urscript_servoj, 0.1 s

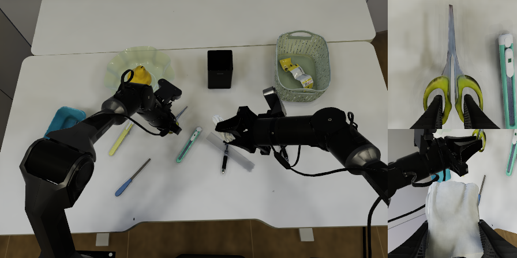R joints 19 92 -56 74 50 -5, 294 -29 232, 18 85 -50, -28 -44 -85, 37. L joints -21 117 -79 -11 45 23, 391 130 56, 12 -20 -97, -60 -79 9, 16. Camera 8 1 887, 41 6 -91, 4 -100 -5
servoj([0.3286, 1.5981, -0.9775, 1.2896, 0.8757, -0.0889]) # right
rq_move(160) # right
servoj([-0.3645, 2.0481, -1.3740, -0.1880, 0.7867, 0.4066]) # left
rq_move(213) # left

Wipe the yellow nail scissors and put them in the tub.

rq_move(255) # right
servoj([-0.3528, 1.9218, -1.2586, -0.3149, 0.8446, 0.4802]) # left
rq_move(255) # left
